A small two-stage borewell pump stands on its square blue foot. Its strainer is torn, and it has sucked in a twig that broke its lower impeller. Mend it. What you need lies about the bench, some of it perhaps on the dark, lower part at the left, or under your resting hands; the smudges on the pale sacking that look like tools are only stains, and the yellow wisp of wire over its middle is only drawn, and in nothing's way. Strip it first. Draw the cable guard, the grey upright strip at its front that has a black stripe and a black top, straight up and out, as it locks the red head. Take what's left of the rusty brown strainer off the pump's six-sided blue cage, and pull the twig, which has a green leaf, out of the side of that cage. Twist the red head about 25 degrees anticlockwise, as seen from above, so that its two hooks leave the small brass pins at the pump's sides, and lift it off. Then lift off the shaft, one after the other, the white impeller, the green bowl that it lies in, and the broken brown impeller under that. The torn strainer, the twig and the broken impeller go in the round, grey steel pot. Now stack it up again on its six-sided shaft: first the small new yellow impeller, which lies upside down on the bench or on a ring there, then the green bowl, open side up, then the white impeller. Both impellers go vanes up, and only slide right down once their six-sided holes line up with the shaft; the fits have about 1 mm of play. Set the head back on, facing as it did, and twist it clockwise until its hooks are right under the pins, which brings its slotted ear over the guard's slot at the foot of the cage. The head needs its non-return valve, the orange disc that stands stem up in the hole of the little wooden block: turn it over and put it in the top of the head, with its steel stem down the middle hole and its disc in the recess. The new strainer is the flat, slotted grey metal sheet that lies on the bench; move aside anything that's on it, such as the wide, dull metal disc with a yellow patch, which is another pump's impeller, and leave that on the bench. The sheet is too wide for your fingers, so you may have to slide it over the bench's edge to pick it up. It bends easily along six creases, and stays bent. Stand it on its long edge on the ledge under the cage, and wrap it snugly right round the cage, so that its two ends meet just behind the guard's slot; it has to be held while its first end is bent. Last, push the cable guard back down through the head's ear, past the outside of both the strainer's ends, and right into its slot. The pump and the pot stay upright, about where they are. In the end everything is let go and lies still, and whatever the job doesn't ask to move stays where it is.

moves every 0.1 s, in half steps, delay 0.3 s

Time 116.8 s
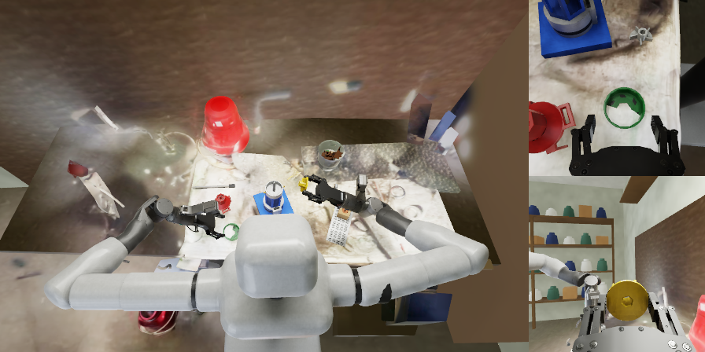C559 R528704363410458515516500599051e629691301 L456766349570571507509500400072e374689279

L532468506499504484460
L563436515500506468460
L573424520500508462470
L573426518500508462489
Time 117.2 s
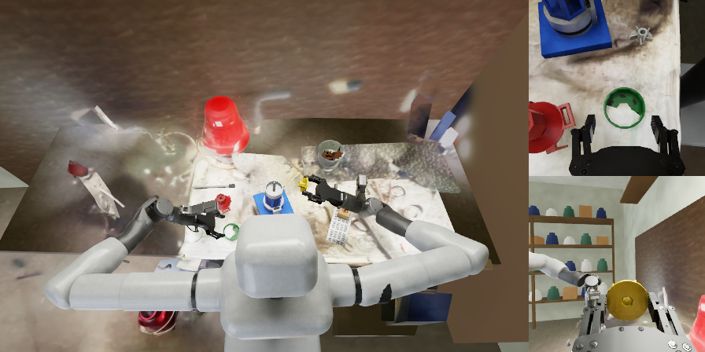C559 R528704362411458515516500599051e629691301 L458765350572569506509500400066e374689279

L573426518500508464500
L573428518498508464500
L573428518500508464500
L573428516500508464500
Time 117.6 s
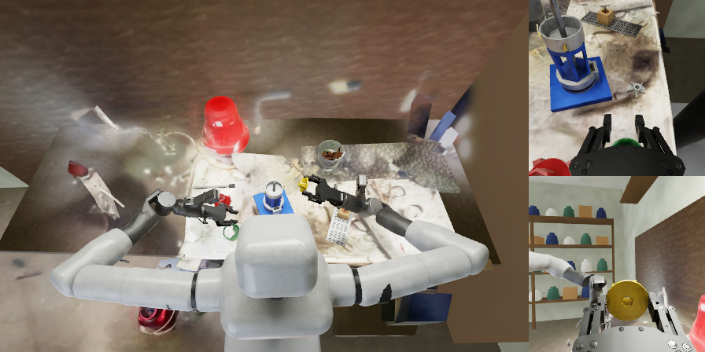C559 R528704362411458515516500599051e630691301 L471751353587550503504498400031e375689286

L575428516498508462500
L575428516498510462500
L575430516500510464500
L575428516500508462500e533538562
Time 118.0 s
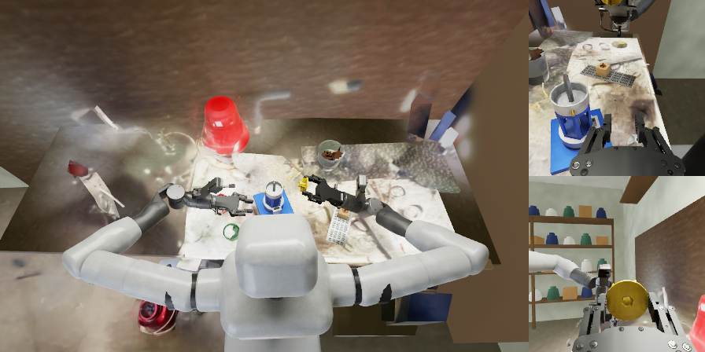C559 R528704362411458515516500599051e630691301 L488732357598520497498497400031e378691298

L575426516498508462500e537544560
L575426516498508462500
L575426516498508462500
L575426516498508462500
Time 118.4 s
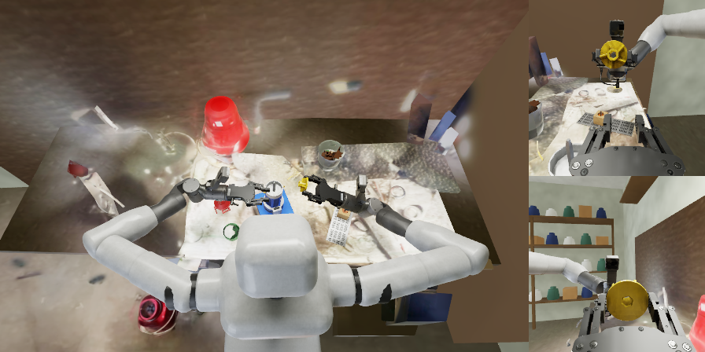C559 R528704362411458515516500599051e630691301 L503716361599493491491498400031e384696312

L544458508499504478500
L516490501500502494500
hold
hold
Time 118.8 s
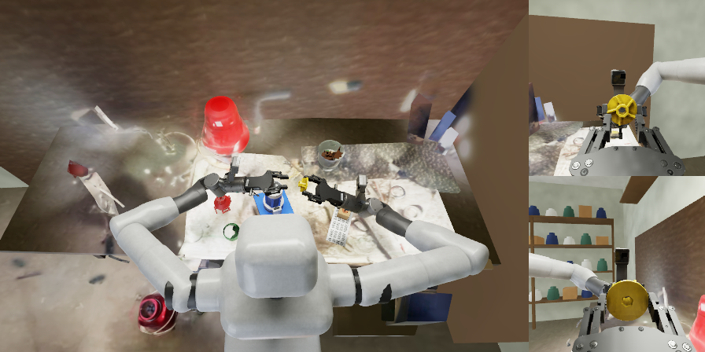C559 R528704362411458515516500599051e630691301 L517701364594468486486500401031e394703324

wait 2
L512502495504500498500
L522502495506500498500
L524502495506500500500
L518502497506500500500
